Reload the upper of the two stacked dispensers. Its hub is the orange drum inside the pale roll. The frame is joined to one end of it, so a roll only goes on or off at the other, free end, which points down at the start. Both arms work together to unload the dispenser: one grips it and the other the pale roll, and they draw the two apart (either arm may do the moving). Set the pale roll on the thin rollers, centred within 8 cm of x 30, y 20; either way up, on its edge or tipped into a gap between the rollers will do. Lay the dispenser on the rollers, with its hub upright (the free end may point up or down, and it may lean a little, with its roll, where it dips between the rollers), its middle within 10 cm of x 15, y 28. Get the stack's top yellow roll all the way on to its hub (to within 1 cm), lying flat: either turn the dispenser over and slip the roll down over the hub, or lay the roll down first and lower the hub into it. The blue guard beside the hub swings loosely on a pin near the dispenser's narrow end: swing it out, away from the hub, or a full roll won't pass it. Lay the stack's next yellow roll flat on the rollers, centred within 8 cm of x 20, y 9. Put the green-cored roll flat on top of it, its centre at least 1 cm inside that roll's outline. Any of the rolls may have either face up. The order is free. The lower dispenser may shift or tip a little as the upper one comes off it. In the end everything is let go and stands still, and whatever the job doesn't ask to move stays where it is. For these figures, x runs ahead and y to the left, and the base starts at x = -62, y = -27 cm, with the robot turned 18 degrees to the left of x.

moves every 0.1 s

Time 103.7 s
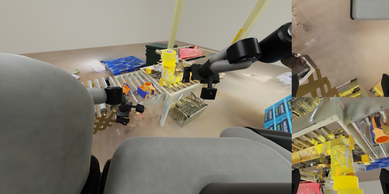C544 R561560340501583556400500502089e624537257 L474617321500600497499497400089e418530271

Re500500500 B500500499
R500498502499502502500e500498501 L501501498
R500496505498504504500e500495503 L501501498
R501494508498506505500e500492504 L501501498
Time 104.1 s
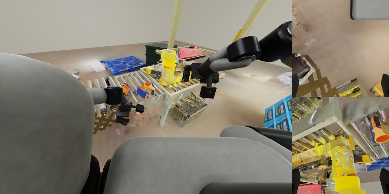C544 R561559341500584554400497506089e624536258 L474617321500600497499497400089e418530271

R502491511498508506500e499489505 L501501498
R502487512497509507500e499487505
R503486513496511509500e499484506
R505485514495514509500e498482505
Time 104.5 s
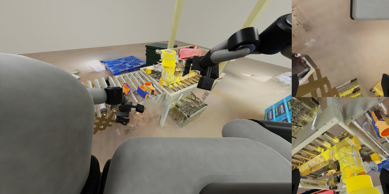C544 R562556345498588548403486521089e624531260 L474617321500600497499497400089e418530271

R506482514496515510500e498480504
R509480515495517510500e497477503
R509480514495518511500e496477501
R512478512495520510500e496475499
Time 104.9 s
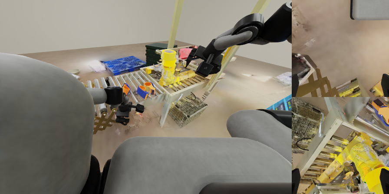C544 R565550351496591541415475547089e623522261 L474617321500600497499497400089e418530271

R515480510494521510500e495474497
R516478508494522511500e494474494
R518478505494523511500e494474492
R520479502493524510500e493475490
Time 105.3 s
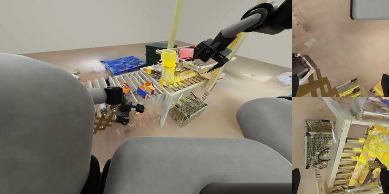C544 R571545353492594533436470571089e621514259 L474617321500600497499497400089e418530271

R521480498493525510500e493476487
R523484495493525510500e493478485
R522486490493524511500e493480483
R521485488494524510500e492481481
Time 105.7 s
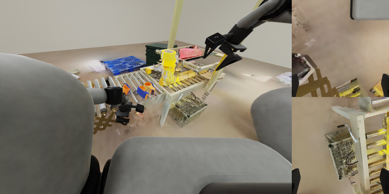C544 R581540350487596523475475593089e618505253 L474617321500600497499497400089e418530271

R519485485494523510500e492483480
R518489482493522510500e492486480
R518492481493522510500e493489480
R515493480494520509500e493491480
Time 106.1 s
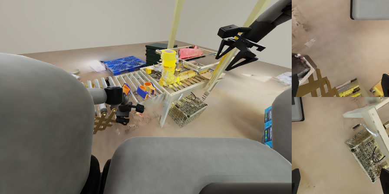C544 R588538342479596517509485598089e615499245 L474617321500600497499497400089e418530271

R513495480494518508500e493492481
R511496481494516507500e494494483
R510498482495514507500e495496484
R508500484496512506500e496498486
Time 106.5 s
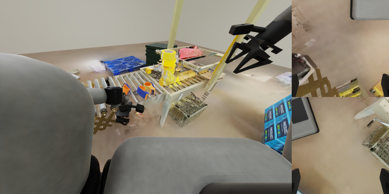C544 R592538335471595513531496595089e613497239 L474617321500600497499497400089e418530271

R506498487497510505500e497498489
R504497492498507504500e497499492
R504499495499505502500e498499495
R503501497e499500497
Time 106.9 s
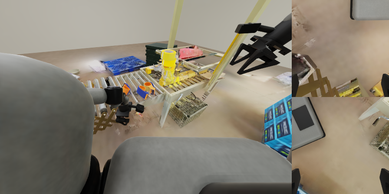C544 R593538332468594513539500592089e612497236 L474617321500600497499497400089e418530271

R502500499
hold
R502500501
R502501501
R502500501
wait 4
B505501501
B510501503
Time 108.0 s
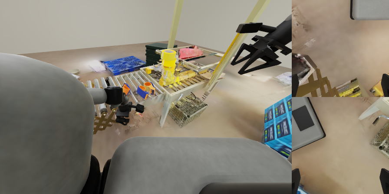C544 R593538331468594514540500592089e612497236 L474617321500600497499497400089e418530271

B515502504
B518502504
B519503505
B519503505
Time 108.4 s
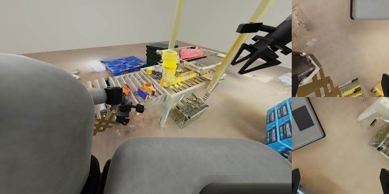C544 R591531333468594514540500592089e610490237 L471611322500600497499497400089e415523272

B519504505
B519504505
B518504505
B518503505
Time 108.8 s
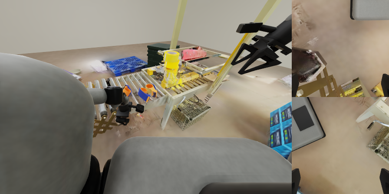C544 R595532332468594514540500592089e614491236 L476612321500600497500497400089e420524271

B518503505
B519503505
B519503505
B519503505
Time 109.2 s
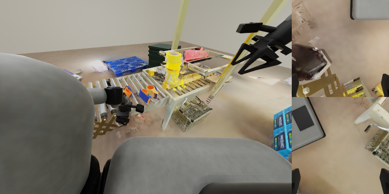C544 R592532326469594514541500591089e610492230 L473612317500600497498497400089e416525268

B519503504
B519504504
B519504505
B519504505
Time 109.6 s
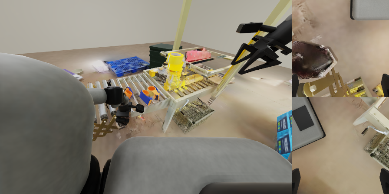C543 R590533329469594514540500591089e608492233 L471613319500600497499497400089e414525269

B519503505
B519503505
B518503505
B518503505
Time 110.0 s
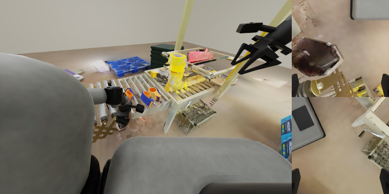C543 R590538333469594514541500591089e607497237 L470617324500600497498497400089e413530275

B518504505
B519504505
B519504505
B519503505
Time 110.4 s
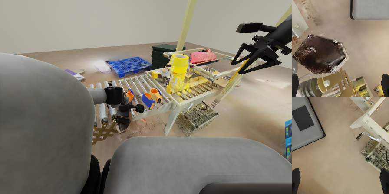C544 R591537329469594514541500591089e609496233 L472617320500600497498497400089e415529271

B519503505
B519503505
B519503504
B519503504
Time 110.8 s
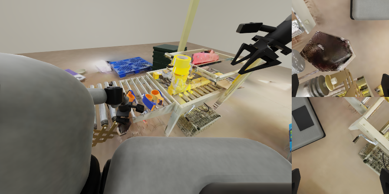C544 R589533333468594514540500592089e608492237 L470613322500600497499497400089e413525272

B519503505
B519503505
B519504505
B519504505
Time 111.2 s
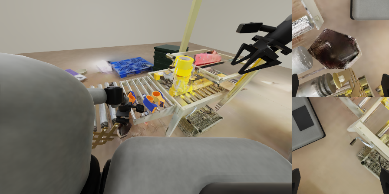C544 R593538328469594514540500591089e612497232 L474618318500600497499497400089e417530268

B519504505
B519503505
B518503505
B518503505
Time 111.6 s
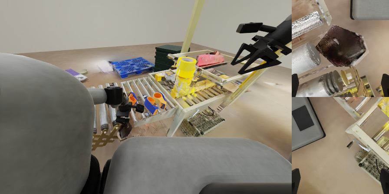C544 R591535329469594514540500592089e610494234 L472615319500600497499497400089e415528270

B518503505
B519503504
B519503504
B519504505
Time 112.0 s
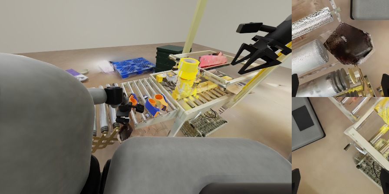C544 R592534329469594514541500591089e609493233 L472614319500600497498497400089e415526270

B519504505
B519504505
B519503505
B519503505
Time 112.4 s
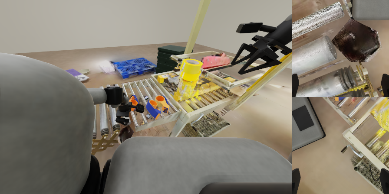C543 R589537332468594514540500592089e608497237 L470617322500600497499497400089e413530272

B519503505
B519503505
B519503505
B519503505
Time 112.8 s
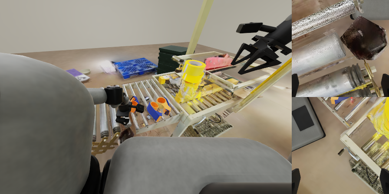C544 R592535329469594514540500591089e610494233 L472615319500600497499497400089e415527269

B519503505
B519504504
B518504505
B518504505
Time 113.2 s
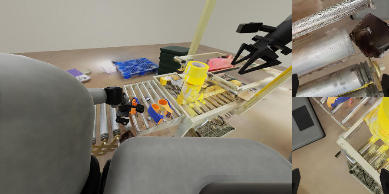C545 R589535332468594514539500592089e608495236 L469615321500600497500497400089e414528270

B518503505
B519503505
B519503505
B519503505
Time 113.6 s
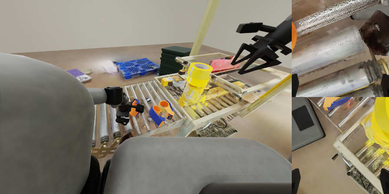C544 R593531331468594514540500592089e611490236 L473610321500600497499497400089e417523271

B519503505
B519503505
B519503504
B519504504
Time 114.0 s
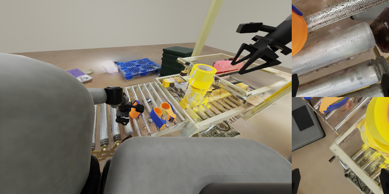C544 R592534328468594514540500592089e611493233 L472614317500600497500497400089e416526267

B519504505
B519504505
B519503505
B519503505
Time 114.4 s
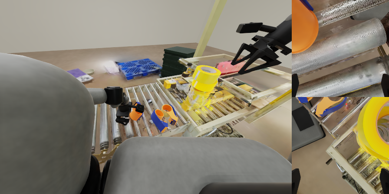C544 R593535331468594514540500592089e612494235 L474615320500600497499497400089e418528270

B519503505
B519503505
B519503505
B519503505
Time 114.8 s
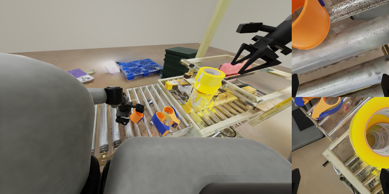C544 R593535329468594514540500592089e612495234 L474615319500600497499497400089e418528269

B519503505
B519503505
B519504505
B519504505
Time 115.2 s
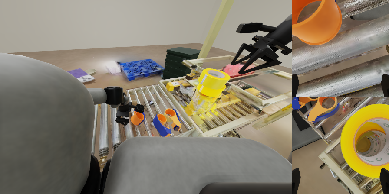C544 R591536330468594514539500592089e610495235 L471616319500600497500497400089e416528269

B519504504
B519503505
B514502503
B509502502
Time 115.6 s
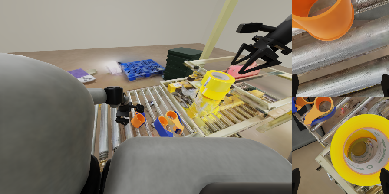C544 R592537332469594514541500591089e610496236 L472617323500600497499497400089e415529273

hold
hold
hold
hold
hold
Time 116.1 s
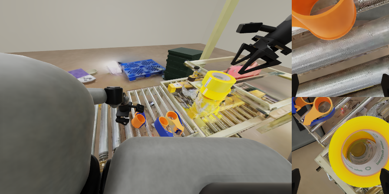C544 R592537332469594514541500591089e610496236 L472617322500600497498497400089e415529273

R497515499500500500471
R494530498500500500471
R492532496499499501485
R491530499
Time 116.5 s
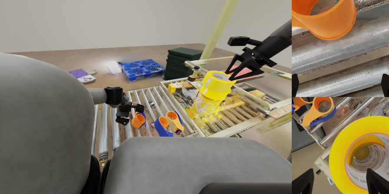C544 R590547332469594514541500591059e610497236 L472617322500600497498497400089e415529273

R491531503
R489532502
R491522502
R493514502
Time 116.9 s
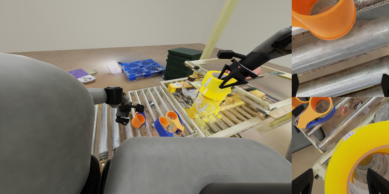C544 R588557333469594514541500591060e611498238 L472617322500600497498497400089e415529273

R496507501500500500460
R497504500500500500460
R498502500500500500460
R499501500500500500474
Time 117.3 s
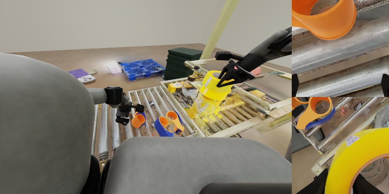C544 R587558333469594514541500591026e611498238 L472617322500600497498497400089e415529273

R499501500500500500475
R499501500500500500475
R499484500
R500466500
R499471501
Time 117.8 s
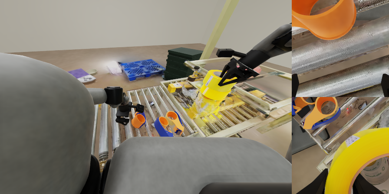C544 R586553332468594511541503591026e611498239 L472617322500600497498497400089e415529273

R502482505503500499490
R500495501
R500496501
R501496501
R501496501
R501496501
R501496501
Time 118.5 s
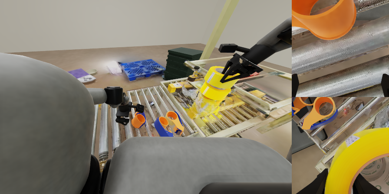C544 R586551332468594512541502591026e611498238 L472617322500600497498497400089e415529273

R501497501
R500498501
hold
hold
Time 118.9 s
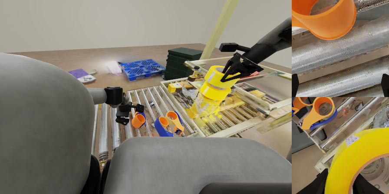C544 R586551332468594513541501591026e611498239 L472617322500600497498497400089e415529273

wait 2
R486500506
R473500512
R462502515
R474505509
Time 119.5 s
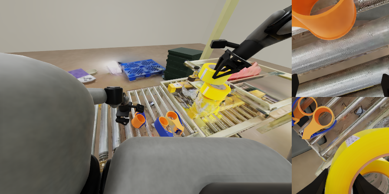C544 R576549336468594513541501591026e614502247 L472617322500600497499497400089e415529273

R476505510
R474504514
R464503517
R474505510
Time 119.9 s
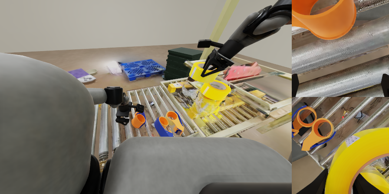C544 R567550342468594513542501591026e616509259 L472617322500600497499497400089e415529273

R474508508e496509523
R473511511500498500490e493509527
R466512515
R477506511
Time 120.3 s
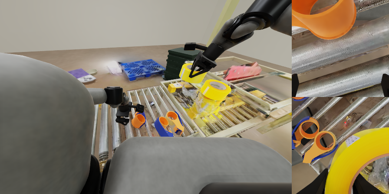C544 R556554345467594512539502592026e614514270 L472617322500600497499497400089e415529273

R480514509501497499490
R480522511501497499490
R473527512500496500490e489511524
R482520506e491503514
